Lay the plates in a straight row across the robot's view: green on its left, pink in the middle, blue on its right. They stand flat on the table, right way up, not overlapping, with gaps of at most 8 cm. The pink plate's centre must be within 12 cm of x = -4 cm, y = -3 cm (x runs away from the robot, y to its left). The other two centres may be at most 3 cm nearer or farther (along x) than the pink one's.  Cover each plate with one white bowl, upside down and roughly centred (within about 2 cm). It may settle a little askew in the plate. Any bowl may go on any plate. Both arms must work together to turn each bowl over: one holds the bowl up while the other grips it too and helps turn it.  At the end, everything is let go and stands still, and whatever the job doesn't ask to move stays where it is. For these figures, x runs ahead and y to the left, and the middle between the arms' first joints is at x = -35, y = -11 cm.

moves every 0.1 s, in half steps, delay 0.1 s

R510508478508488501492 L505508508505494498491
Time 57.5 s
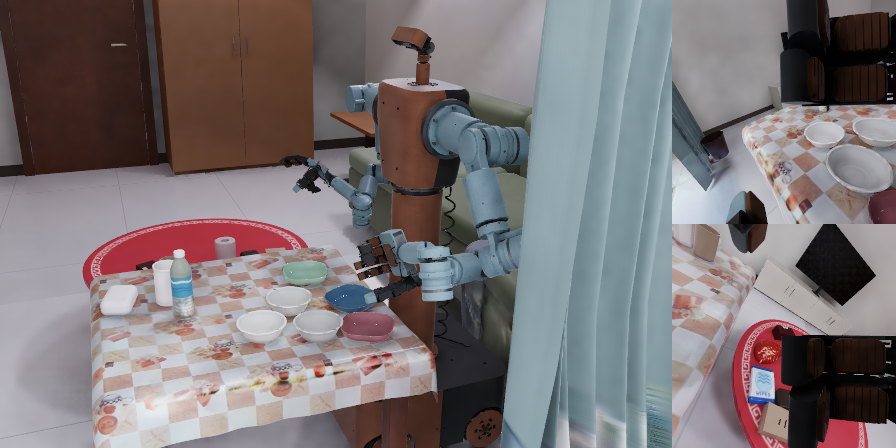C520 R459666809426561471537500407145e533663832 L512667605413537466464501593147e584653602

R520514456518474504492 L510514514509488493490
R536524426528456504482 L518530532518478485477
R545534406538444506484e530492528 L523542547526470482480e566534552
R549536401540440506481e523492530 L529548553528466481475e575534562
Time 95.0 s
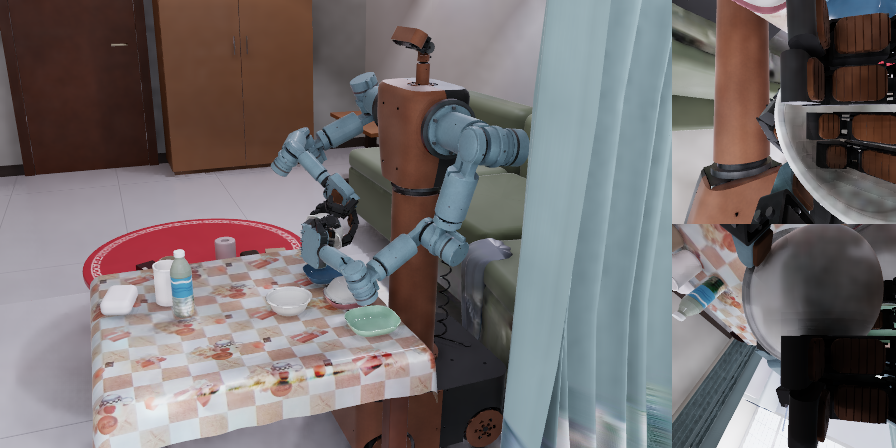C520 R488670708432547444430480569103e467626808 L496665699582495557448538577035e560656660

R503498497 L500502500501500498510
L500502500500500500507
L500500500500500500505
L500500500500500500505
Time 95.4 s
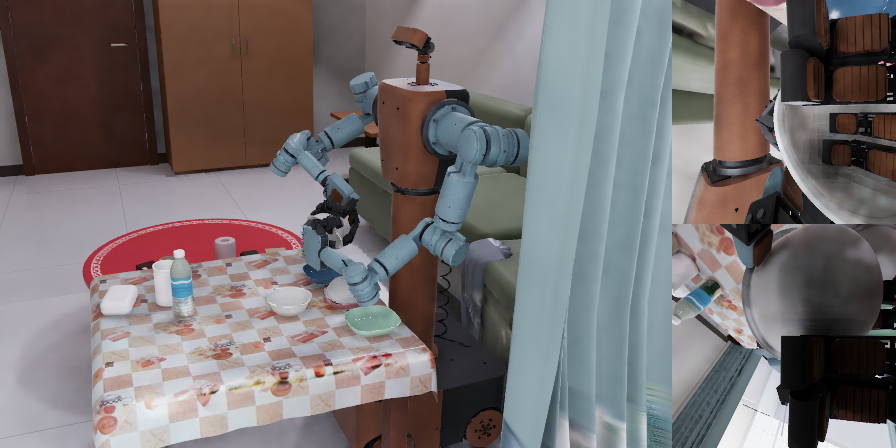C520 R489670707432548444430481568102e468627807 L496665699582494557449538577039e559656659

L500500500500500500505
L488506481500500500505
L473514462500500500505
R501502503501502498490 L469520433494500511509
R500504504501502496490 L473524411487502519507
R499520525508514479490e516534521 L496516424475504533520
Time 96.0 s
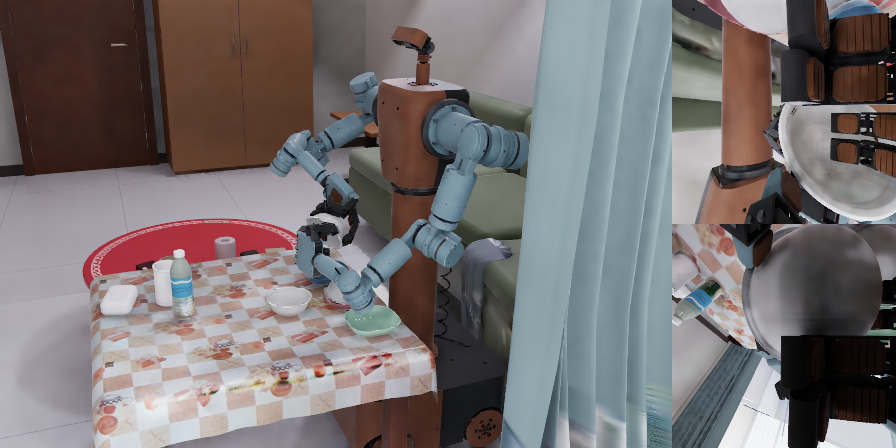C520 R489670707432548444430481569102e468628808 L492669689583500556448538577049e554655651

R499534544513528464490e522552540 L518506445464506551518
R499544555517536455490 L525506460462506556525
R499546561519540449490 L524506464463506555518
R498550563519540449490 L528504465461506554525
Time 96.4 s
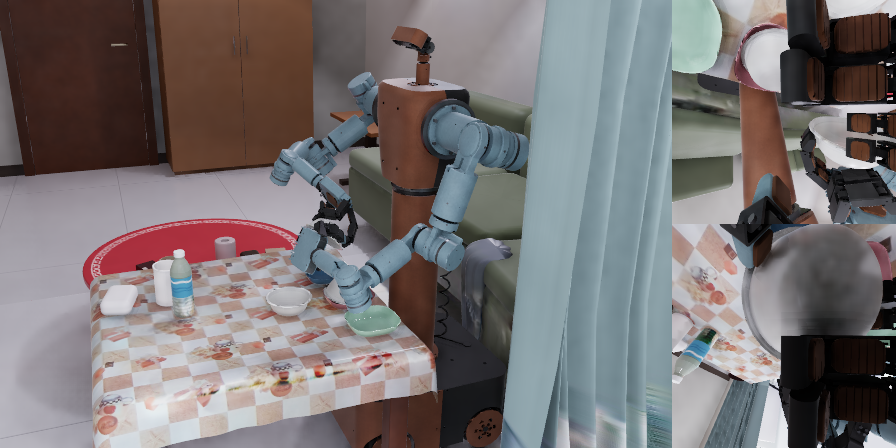C520 R489677717439571465443491581102e472637816 L495671678576544547437534570079e554655643

R498552563519540449490 L528504465461506554518
R498552563521540448490 L529506468461508554525
R497554561521542448490 L530504466461508554518
R498558551518540451490 L530504466463506555524
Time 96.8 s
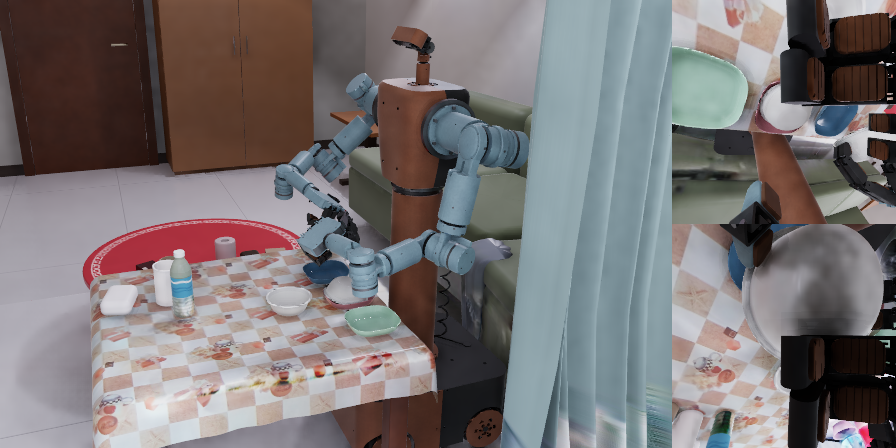C520 R489687729466594492467496594102e479645828 L501672670551583525428525564111e561659642

R499562542517538453490 L530506466463506555517
R500550523513528464490 L531506467461506554510
R502536507509518476490 L531506469461506554500
R502518501504508489490 L530506471464506551500
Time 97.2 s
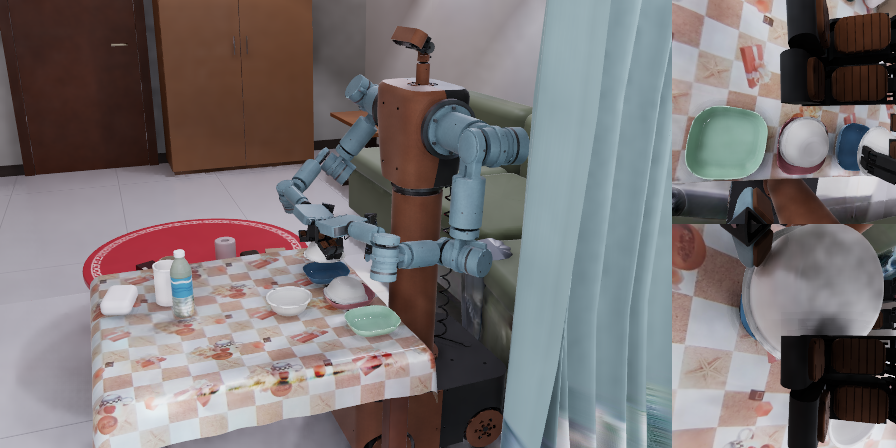C520 R488699737495600508490491599102e486651835 L506672663511599496423511563131e572663641

R502506501 L530506471466506547500
L523504479475504533500
L515504488487502519500
L507502494495500509500e509502510
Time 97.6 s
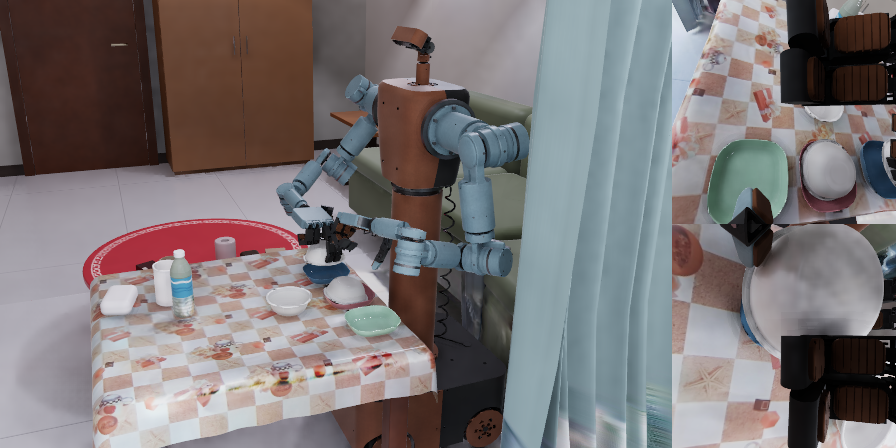C520 R488700737499599510492490599102e487651834 L512673658478594474423500564132e583666642

hold
hold
hold
hold
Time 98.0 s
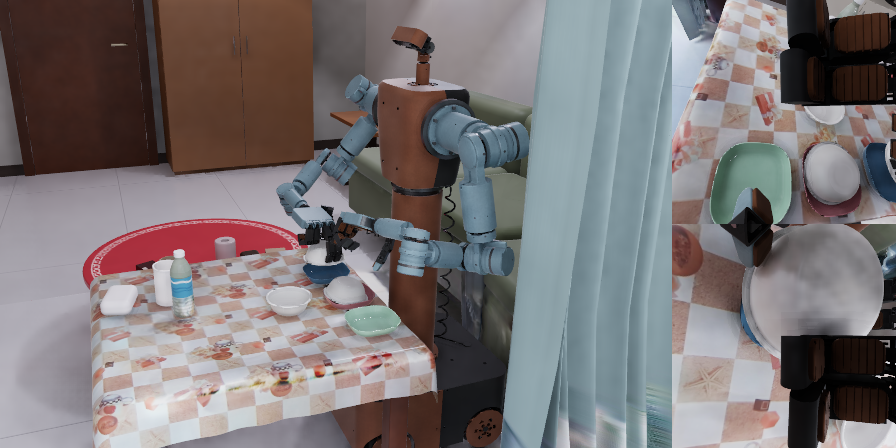C520 R488700737499599510492490599102e487651834 L512673657478594474423499564132e584666642

R504522500498500499490
R508542501496500500490
R508546501
R506542500
R504532500
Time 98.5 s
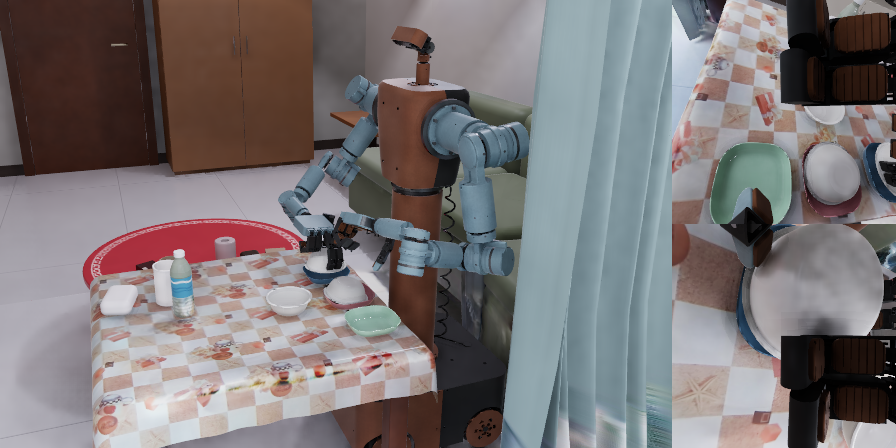C520 R489708737498600508492492599102e490653832 L512673657478594474423499564132e584666642

R503522499
R500510500500500500529
R500500500500500500529
R500498500500500500524
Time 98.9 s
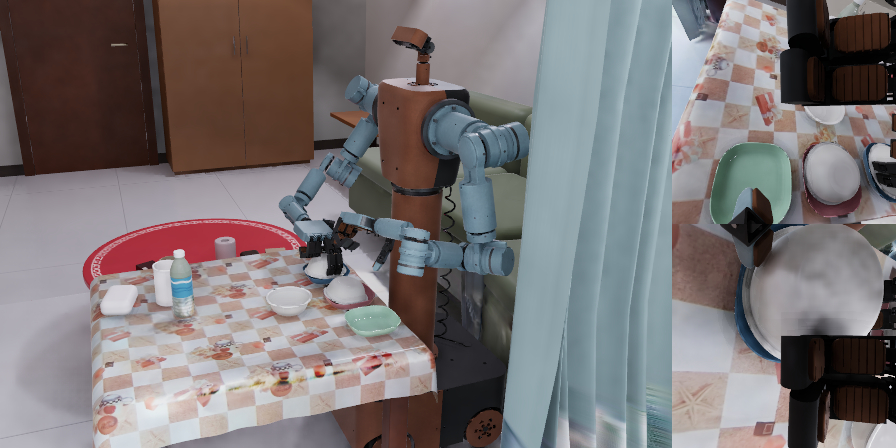C520 R488712737498600507492492599110e491654829 L512673657478594474423499564132e584666642

hold
hold
hold
R500472500
R500442500
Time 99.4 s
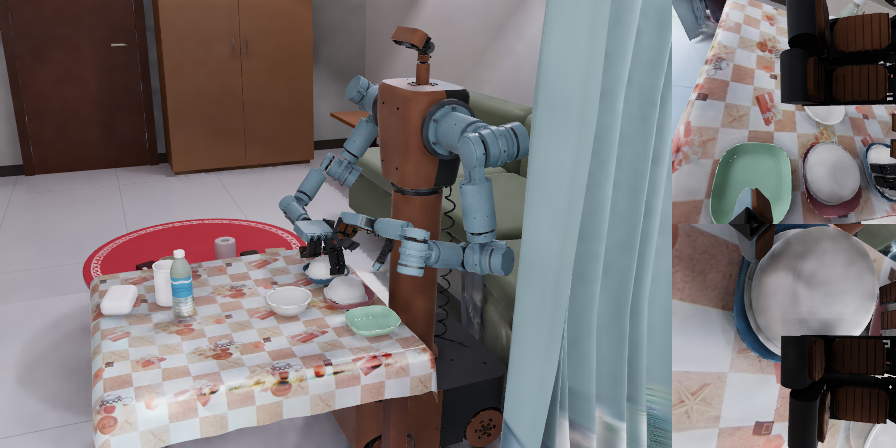C520 R489710737499600507492493599119e490654830 L512673657478594474423499564132e584666642

R483438460507520505481
R468442418514538507481
R467466392516542514472
R465492381518544521479
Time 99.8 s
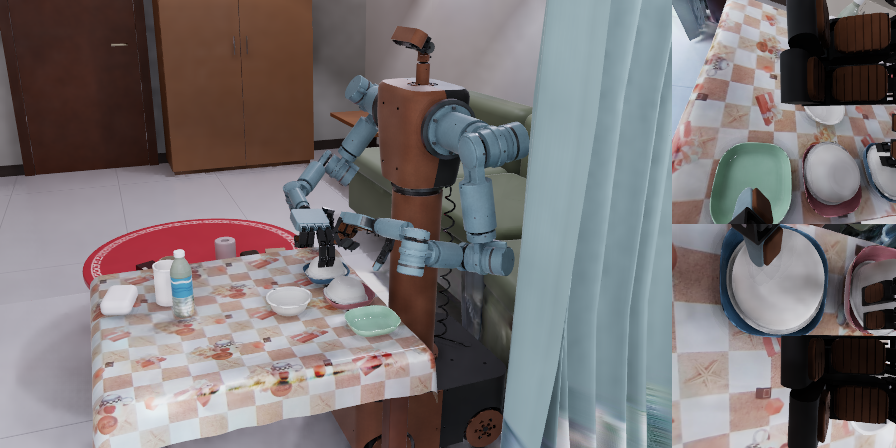C520 R484699725498599516513484598091e487651831 L512673657478594474423499564132e584666642

R465504376515546529472
R472504385512538532479
R479502428508522524495
R467506428507526534500
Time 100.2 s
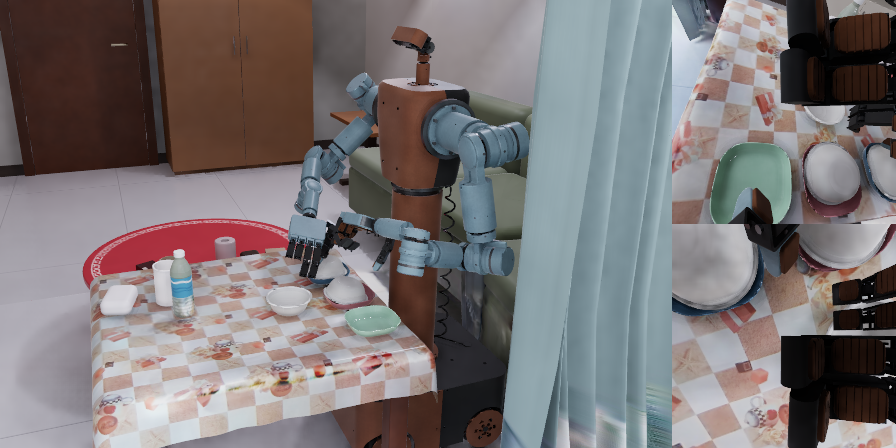C520 R478700701489595529545479587051e479642811 L512673657478594474423499564132e584666642

R465510400508540543500
R479506418508528537500
R496502441502518522500e575514430
R498502471500510511500e545518472
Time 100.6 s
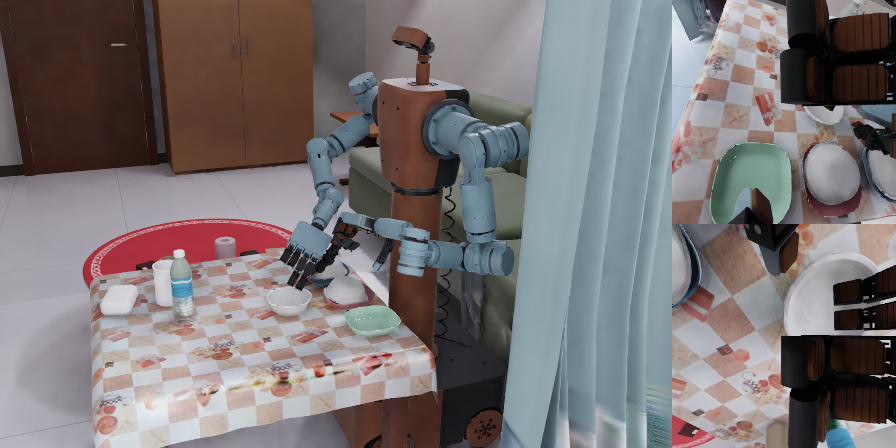C520 R472701685473589538567490573052e482631787 L512673657478594474423499564132e584666642

R507502494
hold
hold
hold
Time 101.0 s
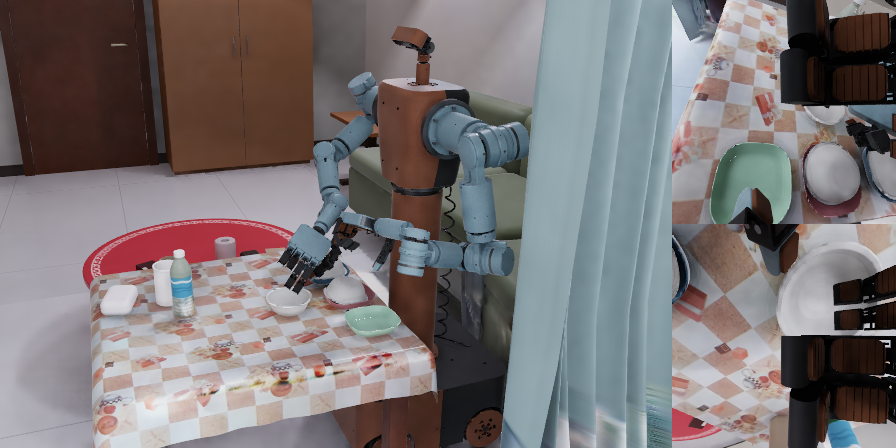C520 R472702683472588539570491571053e487633784 L512673657478594474423499564132e584666642

R496528505484480496500
R493556512469460493500
R483576524481470499500e493510514
R489588524493478502500e522516491
R491570518500488504494
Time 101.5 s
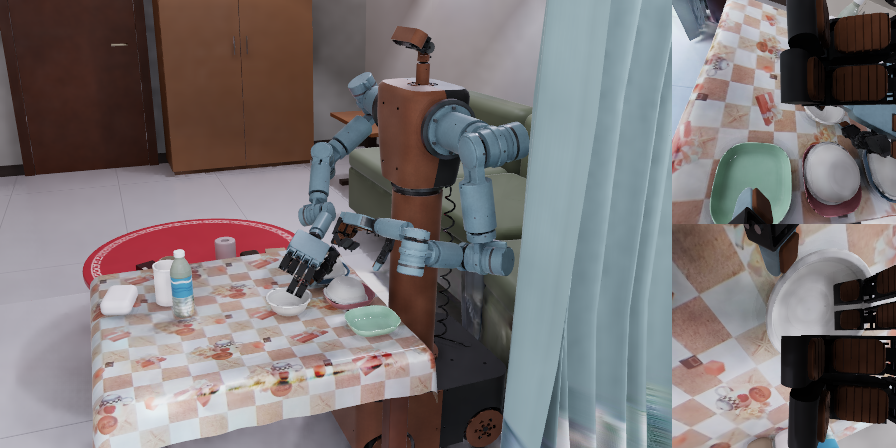C520 R471713684472594521559499581053e486635786 L512673657478594474423499564132e584666642

R495538509502496505494
R500512496502498501460
R494502493501500503460
R496500494499500502489
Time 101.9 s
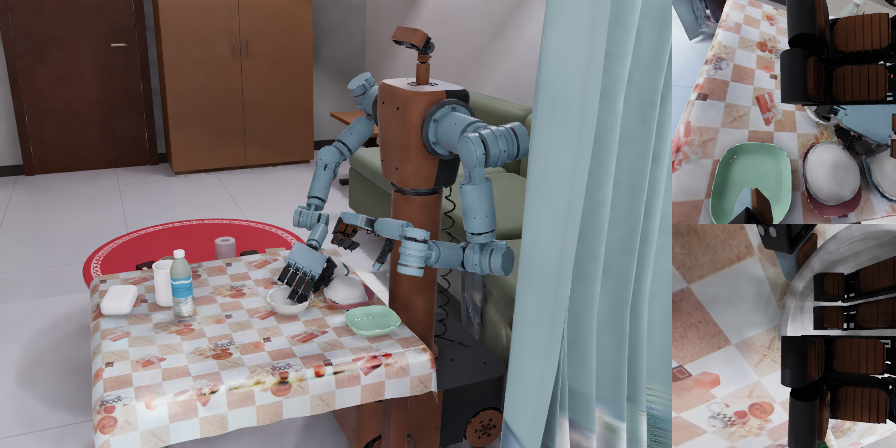C520 R470717684469593521557500582006e490637784 L512673657478594474423499564132e584666642

R500502500500500500495
hold
hold
hold
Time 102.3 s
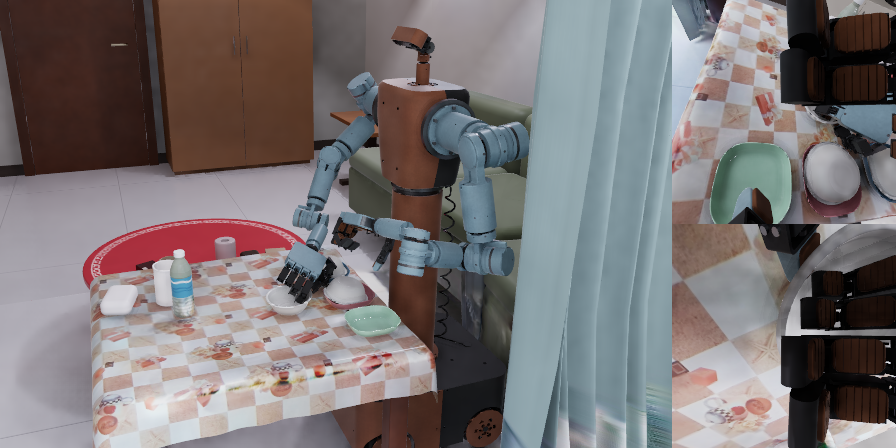C520 R470717684468592521557500582003e491637783 L512673657478594474423499564132e584666642

hold
R501482498 L497502514486508510500
R500464500 L495502530471514521500
R502432505497502490500 L494504551458526533500
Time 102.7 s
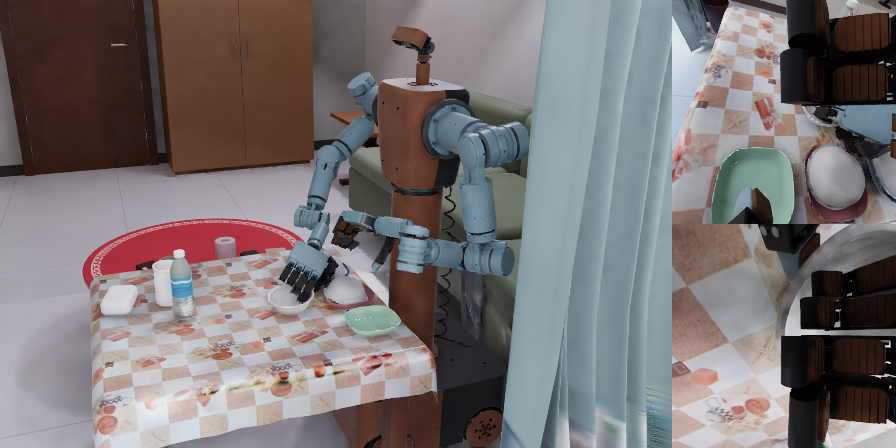C520 R471715684468592522556500583003e488636785 L511674659471590467426500567132e585666643

R505408510494504483500 L491506565446534542500
R512404530489508466500 L492504569450540543500
R523414547487510455500 L493504570456544544500
R530420558484512451500e469522608 L492506567463544544500
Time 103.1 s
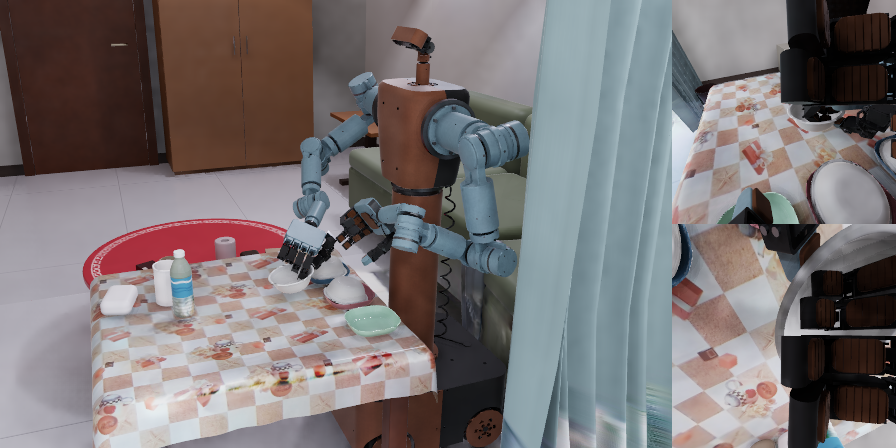C520 R473698689485597518558494581003e475633799 L508674672434558452445506583132e590666647

R532426563486512452500e484528607 L493508570471546545500
R532434569486512450500 L494508568480546548500
R534432570486512452500 L494510568486546550500
R533436572488512453500 L495512566493544555500
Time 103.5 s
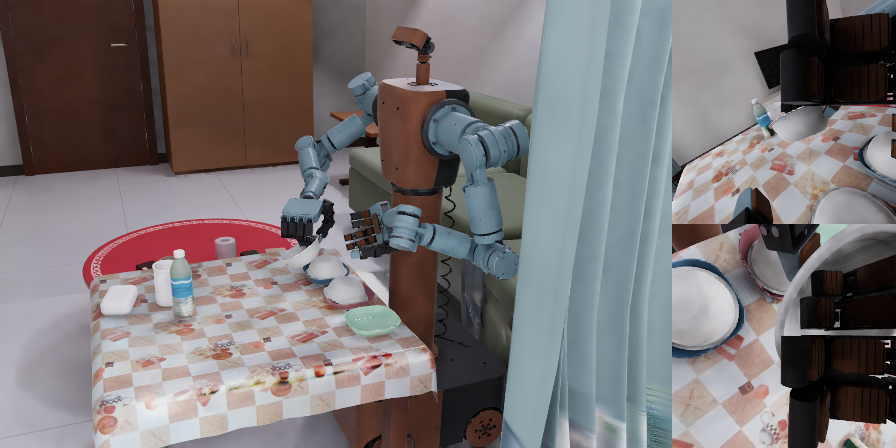C520 R481681702522597507561481577002e471636820 L506675687406517472473510596133e596665645

R534436570488510453500 L495512566498542557500
R530442564487510459500 L496514563505536557500
R527448561489510462500 L493512559508532560500
R518464543493506474500 L496512541506520541500
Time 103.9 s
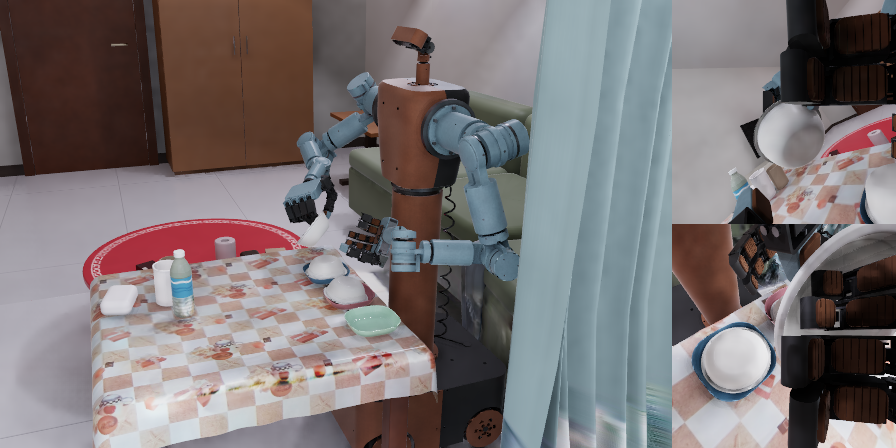C520 R489666717556582493557467575002e472636838 L505677703407464505503505600133e600665643

R509480527495504485500 L497510526504512523500
R504492512498502493500 L497504514502506511500
hold
hold
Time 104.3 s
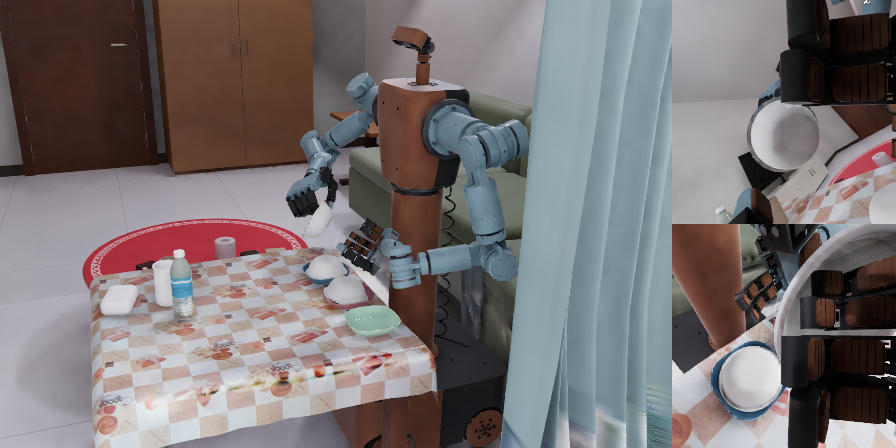C520 R490663721562578491556465575002e474637844 L504678706411455508508503600133e598665644

hold
hold
L469482510497502501500
L439464520497506503500
L427454524498508506500
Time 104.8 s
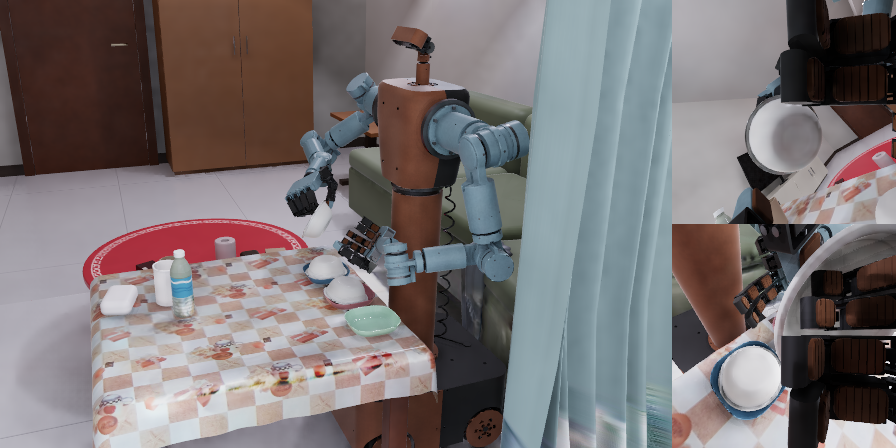C520 R490663721562578491556465575002e473637844 L500676708411455510509504600133e594665645

L427456524498508506500
L443464517499504504500
L457474512
L473484509499500502486
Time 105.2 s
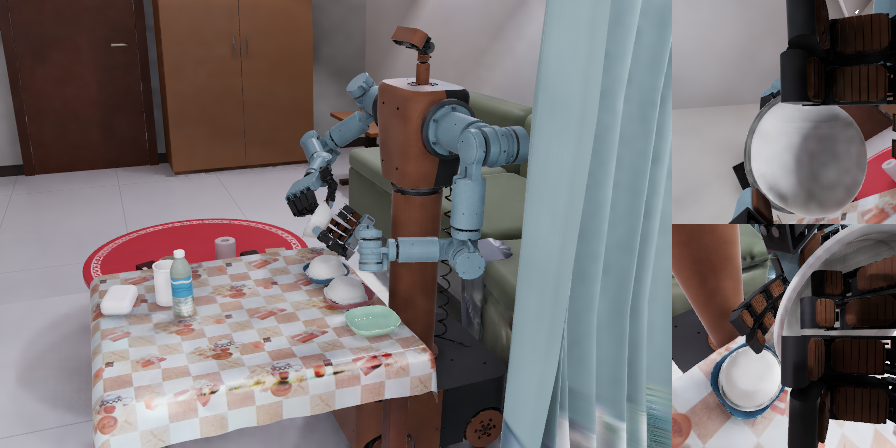C520 R490663721562578491556465575002e473637844 L487668712413452514513505599133e578663647

L481488506499500502486
L490494503500500500460
L497496501500502500460
L500498500500502500460
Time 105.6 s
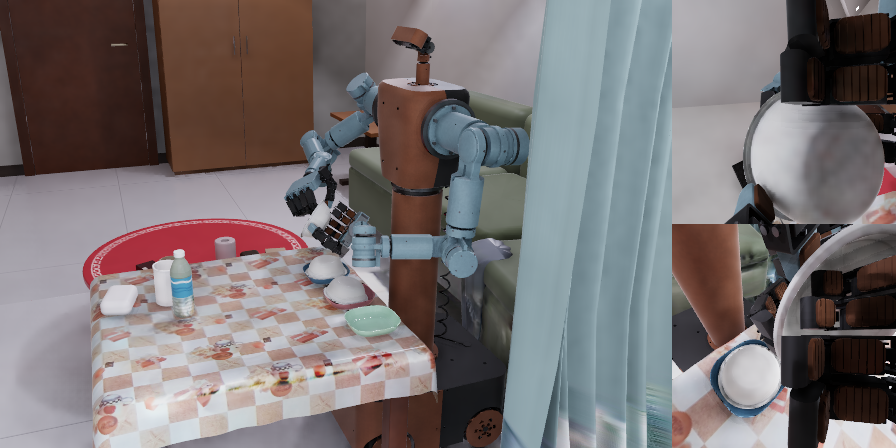C520 R489663721561578490557465575002e473637845 L483667713413453514513506599108e574662648

L500498500500500500460
L500500500500500500460
hold
hold
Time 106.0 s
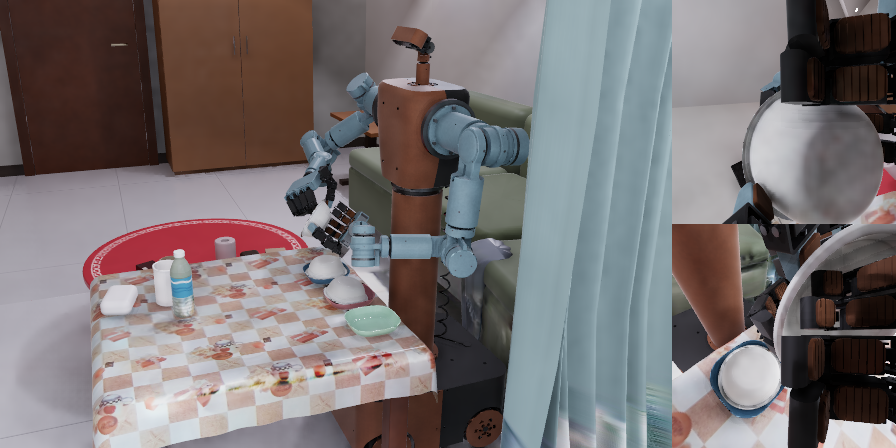C520 R489663721561578490557465575002e474637845 L483667713413453514513506599108e573662647

R501498498495500479500 L502500501496500482490
R501496498491500460500 L503500499493500461490
R494498500489502443500 L501496496488500446490
R494498498486500429500 L501498496484502432490
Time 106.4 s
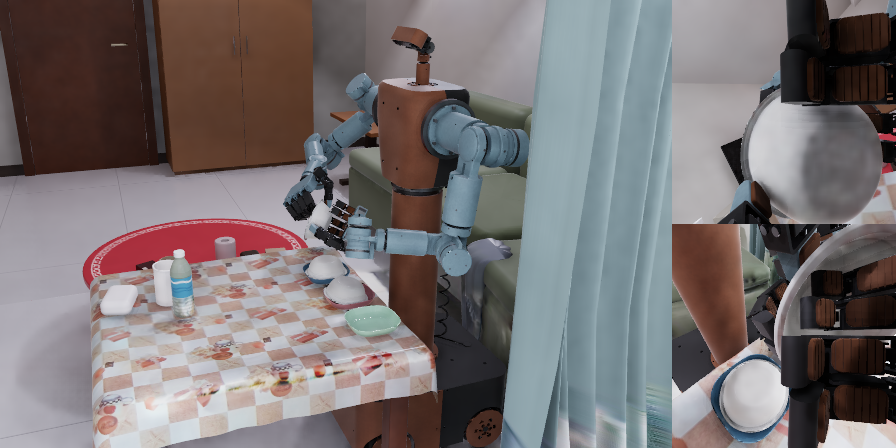C520 R490663721581557487545455577002e481643846 L485668712403481516515507599107e566659648

R492500497485500424500 L499496497485502431490
R491502497485502424500 L499496497485502431490
R492502497486502433500 L496496499486502439490
R494504498488500440500 L496496499488500446490
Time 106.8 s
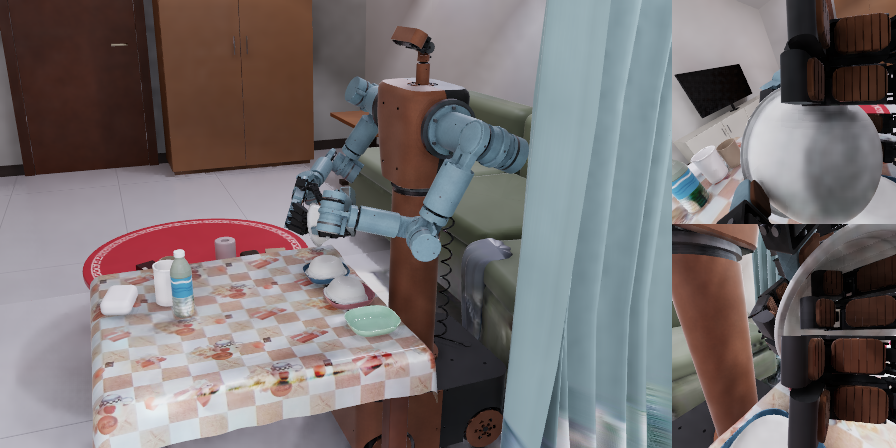C520 R488663721598512483521446582003e494654843 L485669712406530516520509598107e550650650

R497502497491500460540 L498498499492500463490
R499502497495502479540 L497498501496500482490
R500502500499500491528 L500498500498500493490
R500500500501500498509
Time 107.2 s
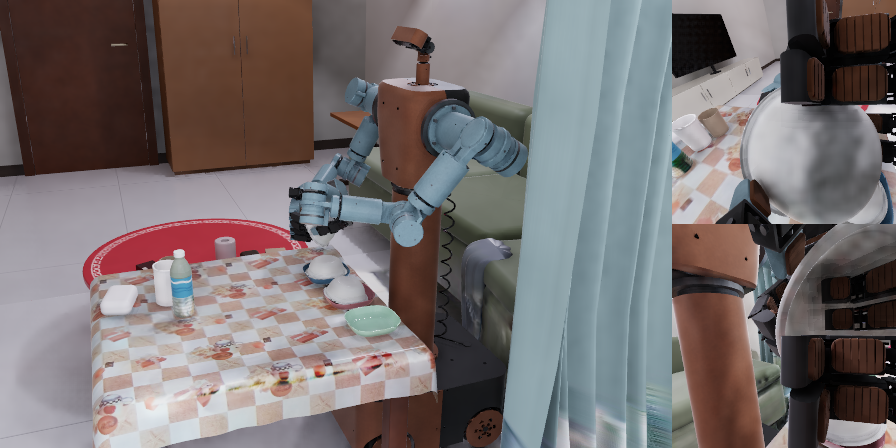C520 R487663720597485483507447585038e499657839 L485668711416552514522509597106e541642652

R500500500500500500505
hold
hold
hold
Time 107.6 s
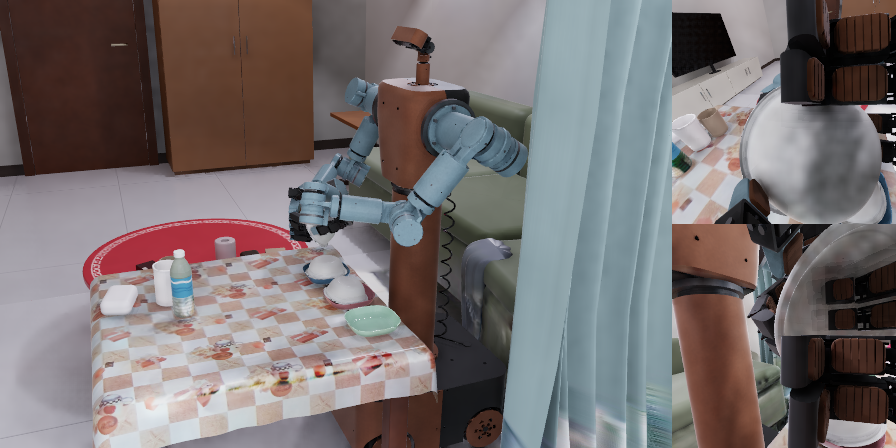C520 R487663720597485483507448585040e498657839 L485668711416552514522509597106e540641652

R478508513
R456516526
R443520534499494525512 L502502494501498496490
R439522537497488550512 L506504489502494494490
R451514529497488561519 L529518457509474482490
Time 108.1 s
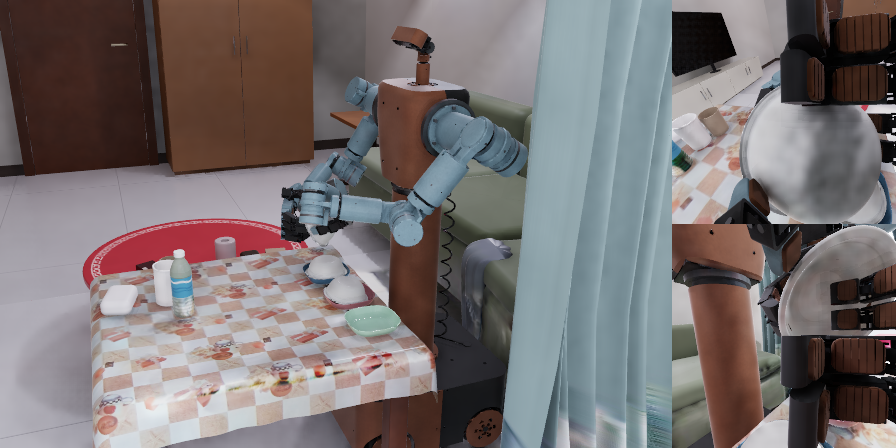C520 R479667726599498488510450586049e494655839 L485668711416553513521508597106e542643651

R468506518497486567515 L548530426516456469490
R475504516496482569520 L559540409520448463490
R475504516496484569515 L564544402521444461490
R476502519496484569520 L566546401519444460490
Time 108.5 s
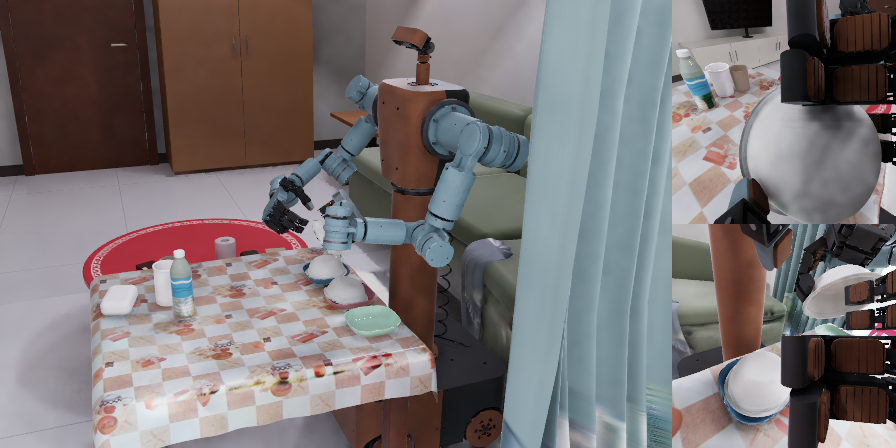C520 R472669730588547498523461589075e487651838 L495674695430572495488495599106e557655649

R478502520496484569515 L566544403520444458490
R477502517496484569514 L566542403520444458490
R479502518496482569508 L566544403519444460490
R479502518497484565500 L564546402519442460490
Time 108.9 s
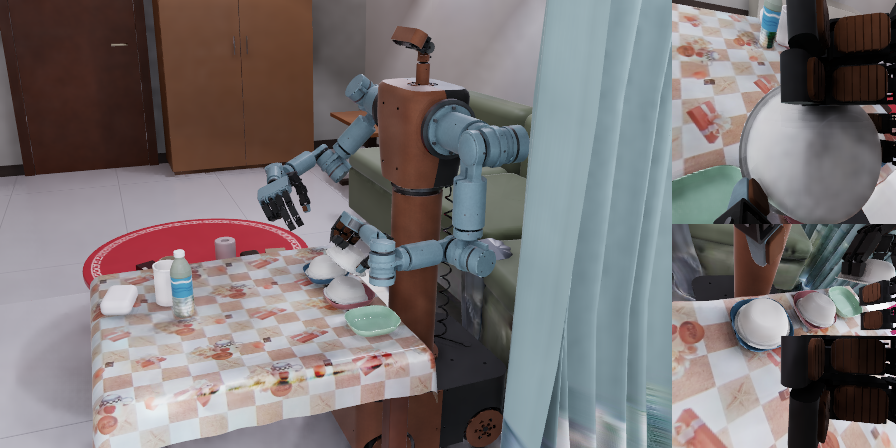C520 R467670734551586505528478594096e483648840 L509683674461591485446491584106e577664648

R480502518497486561500 L566546403520444458490
R487502512497490544500 L561552410519446460490
R493500506499494525500 L555556416518446462490
R497500503500498511500 L534550453514462473490
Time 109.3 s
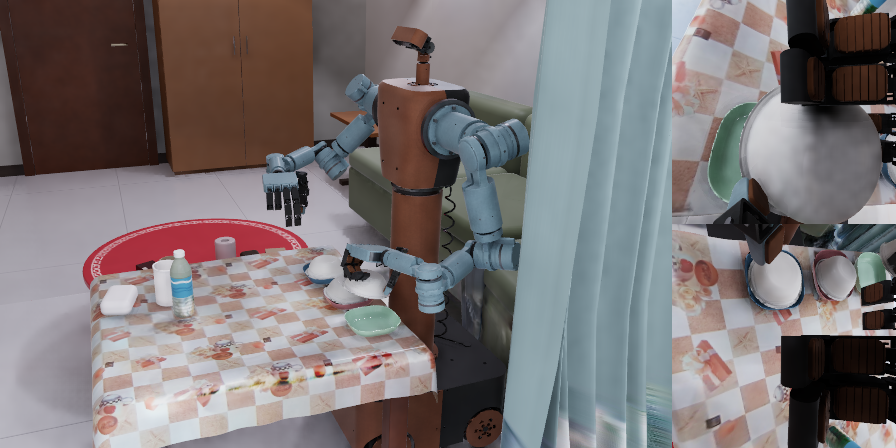C520 R464671737514599506525491596097e482646843 L521693654497599490415503553106e591666649

L511544487508478484490
L502522501503490492490
L499504502
L500500500
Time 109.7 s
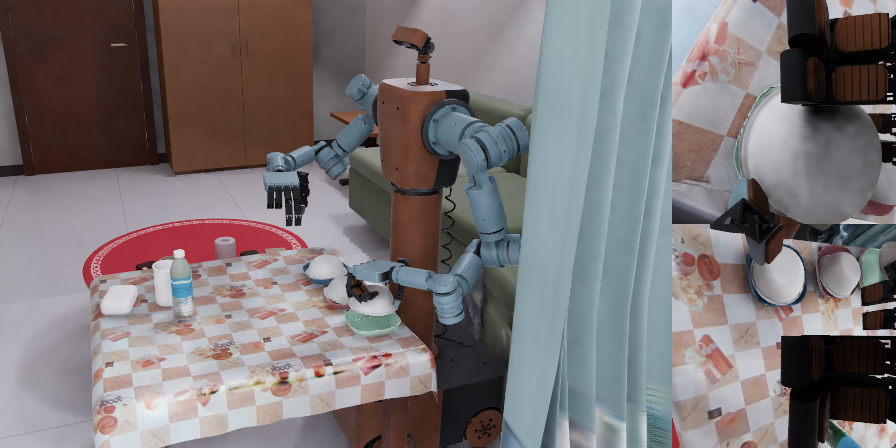C520 R464671737511599506525491597097e482646843 L524700650509599495409510541106e595666651

hold
hold
L499522504503500497490
L497544508506500496490
L497546508505500498490
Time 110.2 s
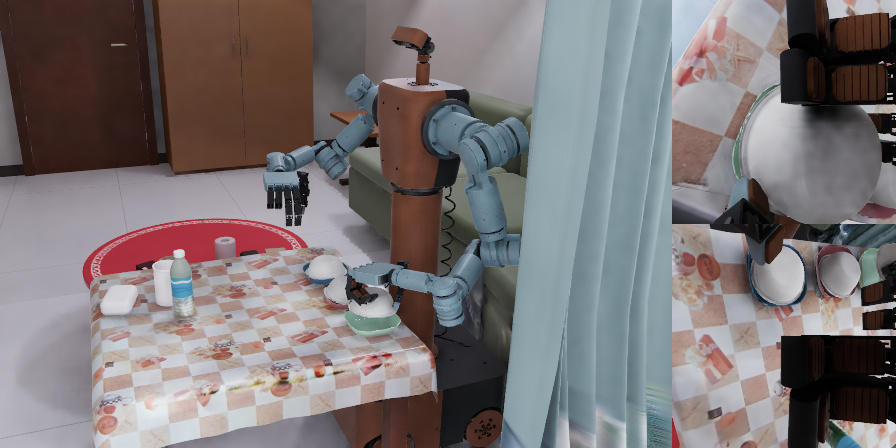C520 R464671737511599506525491596097e482646843 L524703650509599497409510540106e595666651

L499542504
L499532502
L500524500
L500510500500500500528
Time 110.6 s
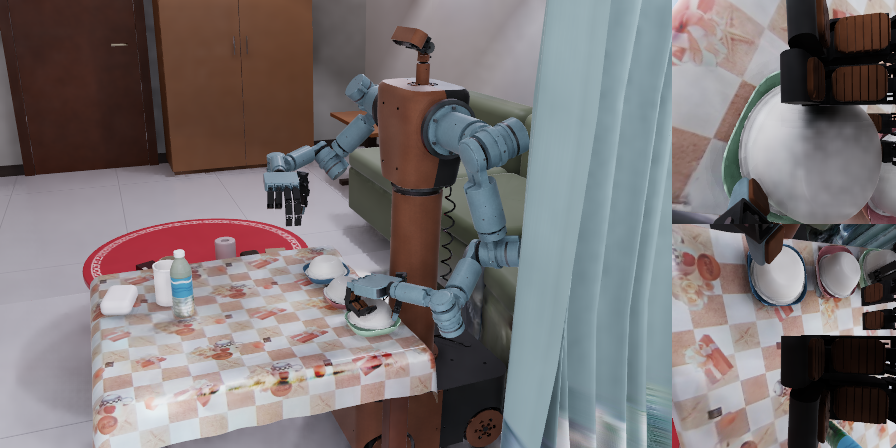C520 R464671737511599506525491596097e482646843 L524711651510599498409510540106e594666651

L502500501501500498528
L502498501500500500524
hold
hold
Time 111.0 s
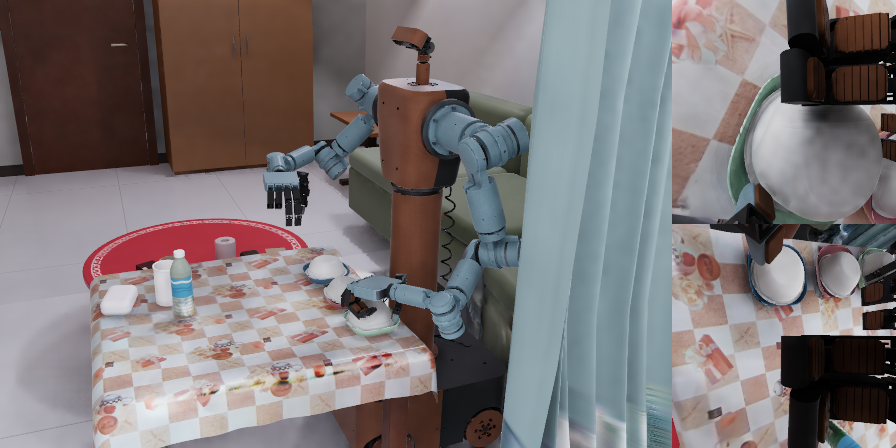C520 R464671737511599506525491596097e482646843 L524712651510599498409510540122e594666650

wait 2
L500478500
L500458500
L497430484
L497406469
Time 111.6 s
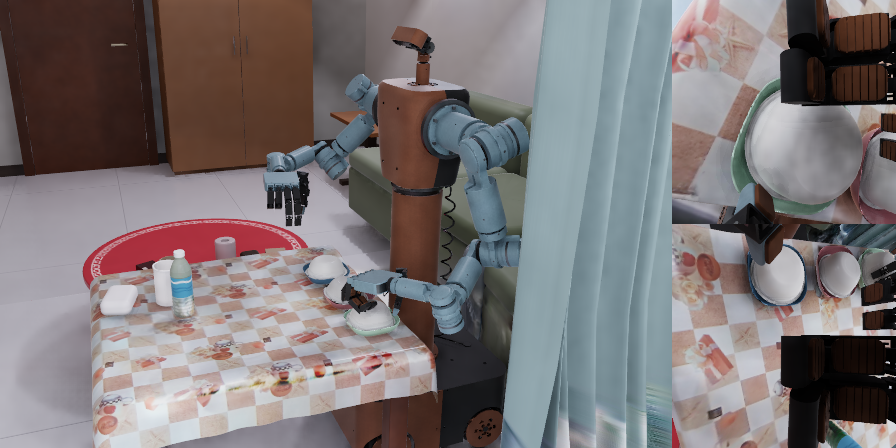C520 R464671737511599506525491596097e482646843 L524705650511599499409510540122e594666650

L494414440
L494428419
L491438414
L491446416
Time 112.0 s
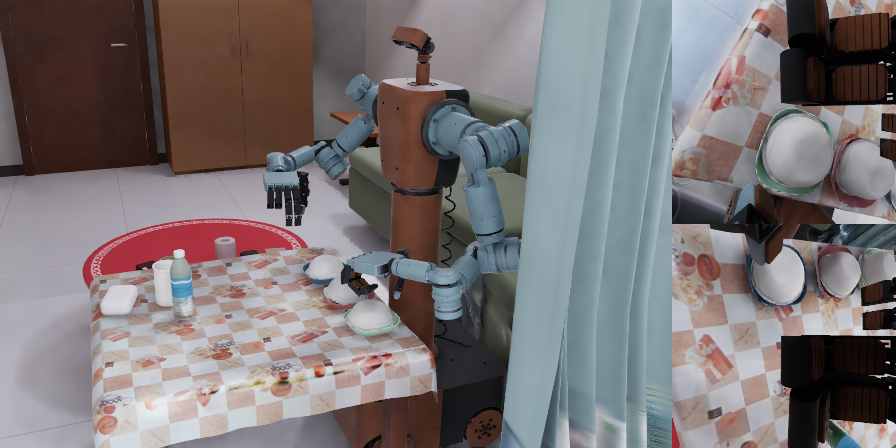C520 R464671737511599506525491596097e482646843 L523688638511599499409510541122e590667640

L494464440
L497476463
L498490482
L498498493
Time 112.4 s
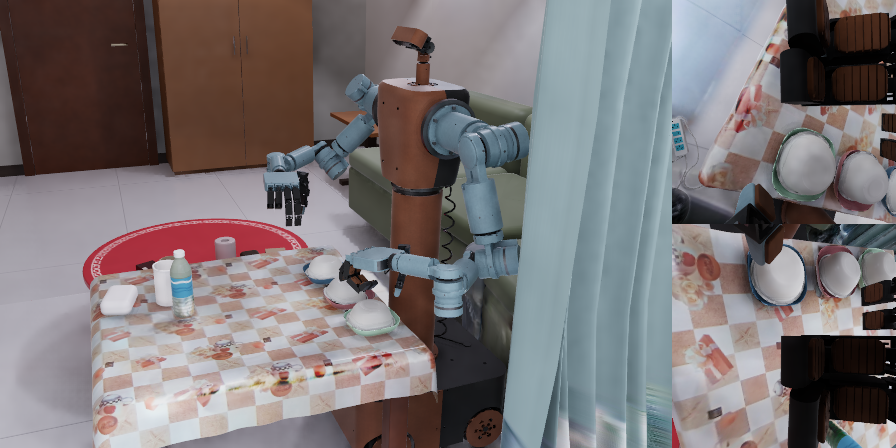C520 R464671737511599506525491596097e482646843 L522681627510599498409510540122e586665629

hold
hold
hold
hold
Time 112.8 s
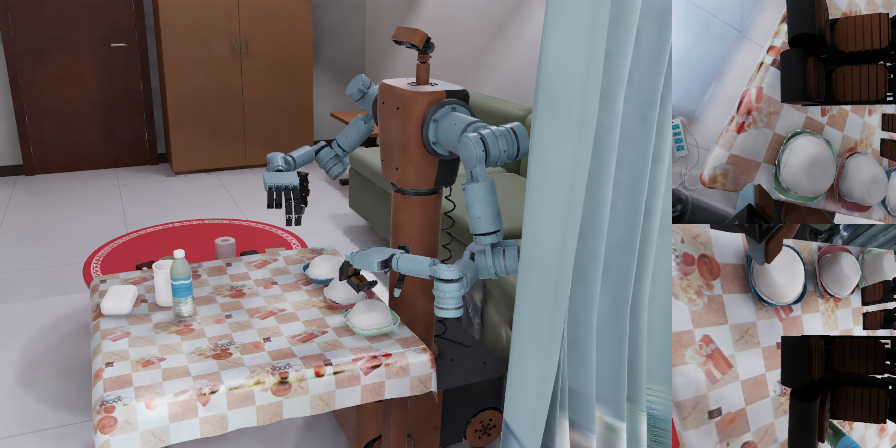C520 R464671737511599506525491596097e482646843 L522681626510599498409510540122e586665628

hold
hold
hold
hold
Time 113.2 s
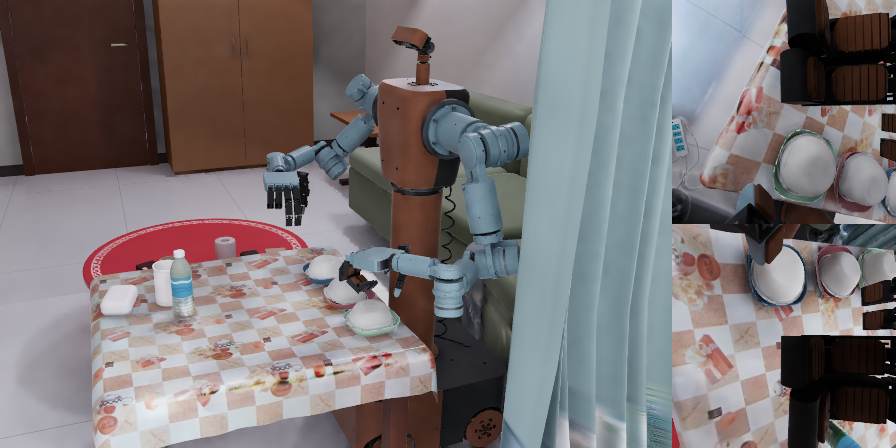C520 R464671737511599506525491596097e482646843 L522681626510599498409510540122e586665628

hold
hold
hold
hold
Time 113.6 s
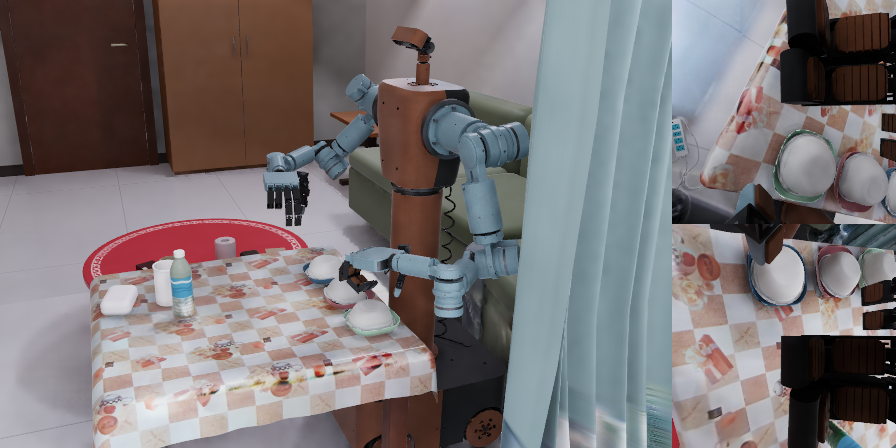C520 R464671737511599506525491596097e482646843 L522681626510599498409510540122e586665628

done
